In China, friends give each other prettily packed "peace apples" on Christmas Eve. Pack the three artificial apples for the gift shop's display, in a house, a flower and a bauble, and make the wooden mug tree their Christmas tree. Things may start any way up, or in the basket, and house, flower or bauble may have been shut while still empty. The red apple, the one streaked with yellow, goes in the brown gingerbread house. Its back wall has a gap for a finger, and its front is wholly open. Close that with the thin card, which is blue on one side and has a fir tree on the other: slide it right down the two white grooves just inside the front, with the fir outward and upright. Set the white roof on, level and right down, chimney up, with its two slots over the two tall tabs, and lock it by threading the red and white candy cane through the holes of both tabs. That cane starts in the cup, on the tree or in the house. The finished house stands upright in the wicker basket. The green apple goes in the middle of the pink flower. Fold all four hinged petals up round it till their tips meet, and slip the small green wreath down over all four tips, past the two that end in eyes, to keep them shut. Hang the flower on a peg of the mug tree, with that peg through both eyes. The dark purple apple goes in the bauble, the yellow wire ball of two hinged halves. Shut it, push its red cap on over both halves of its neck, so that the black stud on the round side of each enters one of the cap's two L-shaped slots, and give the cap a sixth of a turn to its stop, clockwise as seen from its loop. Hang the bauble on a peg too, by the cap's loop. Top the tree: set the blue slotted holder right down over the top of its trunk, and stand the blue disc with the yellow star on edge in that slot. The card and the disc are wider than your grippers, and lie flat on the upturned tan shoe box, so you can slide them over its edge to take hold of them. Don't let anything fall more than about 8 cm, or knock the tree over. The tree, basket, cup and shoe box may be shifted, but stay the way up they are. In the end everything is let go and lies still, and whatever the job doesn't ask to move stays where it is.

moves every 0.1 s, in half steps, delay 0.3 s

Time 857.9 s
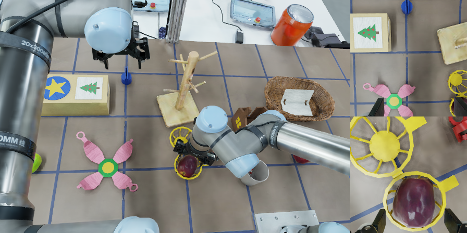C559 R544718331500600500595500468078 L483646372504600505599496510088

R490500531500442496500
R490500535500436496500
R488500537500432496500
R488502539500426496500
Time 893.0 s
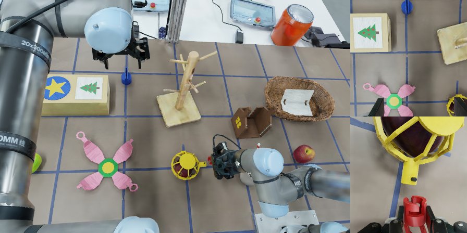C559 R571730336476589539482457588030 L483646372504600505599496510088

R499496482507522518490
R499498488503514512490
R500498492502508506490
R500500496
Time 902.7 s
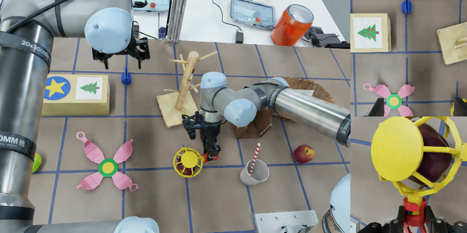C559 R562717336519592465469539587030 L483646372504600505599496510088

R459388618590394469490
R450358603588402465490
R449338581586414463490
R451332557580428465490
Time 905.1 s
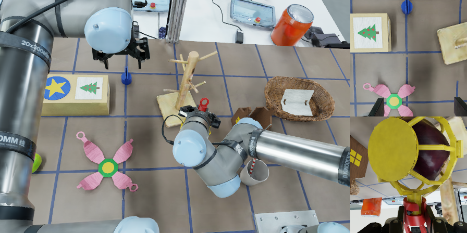C559 R548681366526559577405504529030 L483646372504600505599496510088

R490498527525468489490
R497494522527470488490
R503490516529472488490
R509488511529474488490
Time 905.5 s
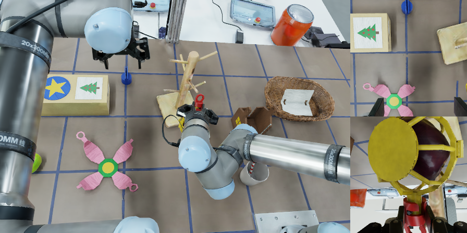C559 R545682370516551584401504517030 L483646372504600505599496510088

R514486507527478488490
R516486503523482489490
R514488501519486491490
R512490499514490493490
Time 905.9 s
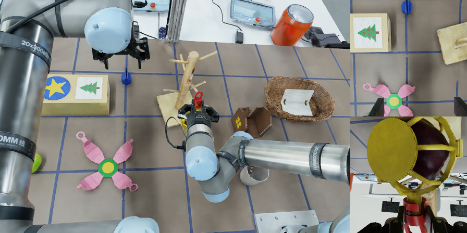C559 R546681372508540591400508506030 L483646372504600505599496510088

R508494498510494495490
R506498500506496496490
R504500500
hold
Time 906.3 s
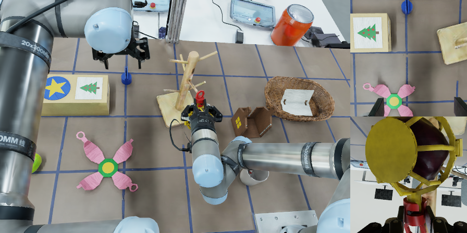C559 R547679372505533594401511501030 L483646372504600505599496510088

hold
hold
hold
hold
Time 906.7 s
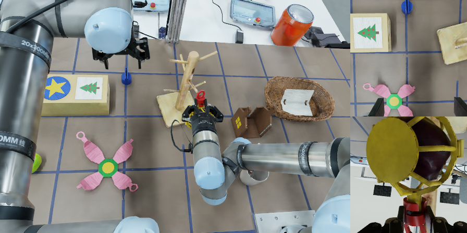C559 R547679372504532595401512500030 L483646372504600505599496510088

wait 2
R496506506
R493514512498502500490
R493514512
R493510510
R491512517
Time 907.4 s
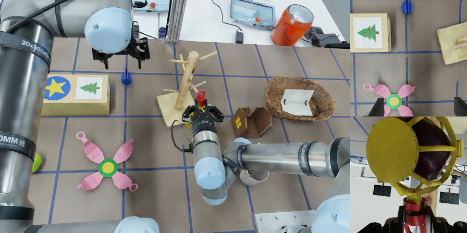C559 R547680372504532595401512500030 L483646372504600505599496510088

R490514525
R488516533
R486518537
R486518541
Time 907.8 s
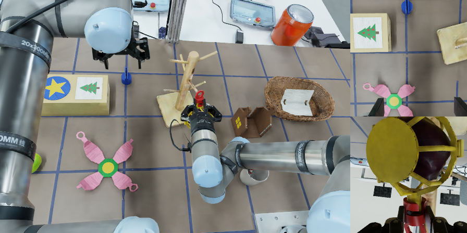C559 R546681374505533594401512501030 L483646372504600505599496510088

R485518543
R485520543
R483520543
R483520543
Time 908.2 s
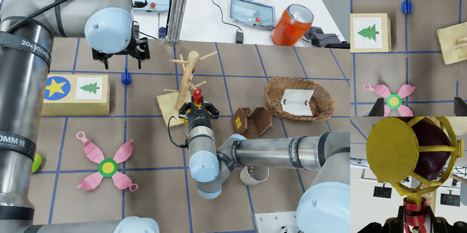C559 R545684378505533594401512501030 L483646372504600505599496510088

R483520543
R485518543
R488514533
R490512527
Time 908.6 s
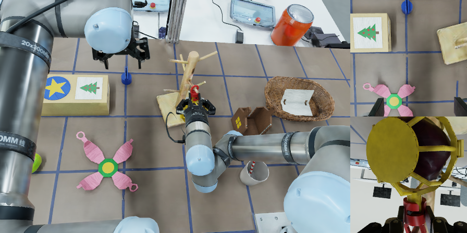C559 R543686383505533594401512501030 L483646372504600505599496510088

R491510521
R493510520
R493510520
R495506516502508498490
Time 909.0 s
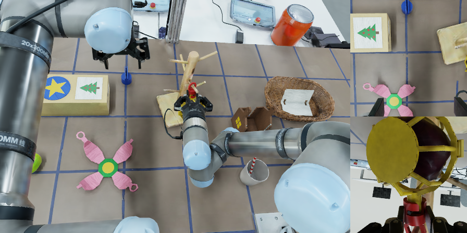C559 R542688387505533594401512501030 L483646372504600505599496510088

R495504510502516496490
R498502506504522494490
R496502502504526492490
R498502500505528490490
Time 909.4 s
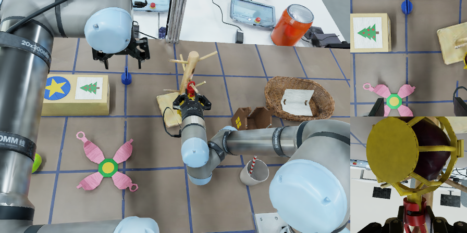C559 R541689390508532594401513504030 L483646372504600505599496510088

R498500500505530490490
R498500500505532488490
R498500500503532488490
R498500500502524492490
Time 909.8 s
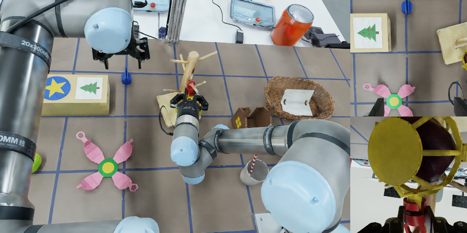C559 R541689390520530593403516515030 L483646372504600505599496510088

R498500498502516494490
R498500498502508496514
R498500500500504498510
R498500500500502500510
